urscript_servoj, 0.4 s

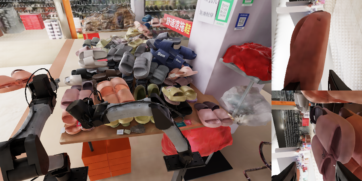R joints 80 121 107 -18 66 115, 243 185 212, 96 18 -21, -19 -11 -98, 48. L joints 8 58 51 1 -38 89, 316 462 297, 68 73 -7, -8 -2 -100, 29. Camera -367 6 711, 80 -11 -58, -14 -99 0
servoj([1.3937, 2.1105, 1.8721, -0.3104, 1.1499, 2.0149]) # right
rq_move(130) # right
servoj([0.1428, 1.0122, 0.8970, 0.0226, -0.6682, 1.5557]) # left
rq_move(179) # left

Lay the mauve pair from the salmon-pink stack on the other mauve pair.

servoj([1.4317, 2.2797, 1.9260, -0.1724, 1.2794, 2.0151]) # right
rq_move(117) # right
rq_move(255) # left
